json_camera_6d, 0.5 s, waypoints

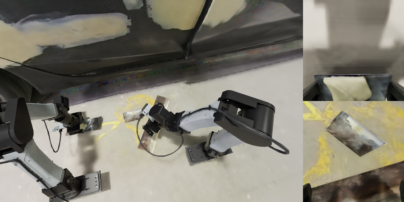R -13 100 749, -53 3 85, 55 -75 37, 97. L -406 146 816, 8 41 91, -24 -88 41, 73. Camera 822, 0 -45 -89
{"right": {"position": [-0.013, 0.100, 0.749], "rotation": [-0.646, -0.661, -0.381, 0.547, -0.750, 0.373], "gripper": 0.097}, "left": {"position": [-0.406, 0.146, 0.816], "rotation": [-0.968, 0.248, -0.028, -0.238, -0.878, 0.415], "gripper": 0.073}}

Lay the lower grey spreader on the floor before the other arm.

{"right": {"position": [-0.013, 0.100, 0.749], "rotation": [-0.646, -0.661, -0.382, 0.547, -0.750, 0.373], "gripper": 0.098}, "left": {"position": [-0.405, 0.164, 0.823], "rotation": [-0.965, 0.259, -0.025, -0.243, -0.860, 0.448], "gripper": 0.067}}
